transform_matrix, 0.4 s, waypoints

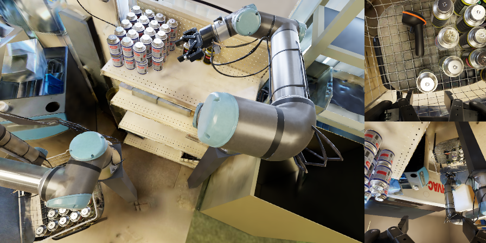R 305 -70 333, 7 85 -53, -100 9 0, 88. L 88 838 -472, 0 0 -100, -100 0 0, 57. Camera -298 107 876, 45 -20 -87, -22 -97 11
right matrix: -0.049 -0.996 0.072 0.305 -0.526 0.087 0.846 -0.070 -0.849 0.003 -0.528 0.333; gripper: 0.088
left matrix: -0.002 -1.000 -0.003 0.088 -1.000 0.002 0.000 0.838 0.000 0.003 -1.000 -0.472; gripper: 0.057

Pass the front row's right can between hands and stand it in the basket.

right matrix: -0.047 -0.996 0.074 0.305 -0.529 0.088 0.844 -0.069 -0.847 0.001 -0.531 0.334
left matrix: -0.003 -1.000 -0.002 0.088 -1.000 0.003 0.001 0.838 -0.001 0.002 -1.000 -0.362
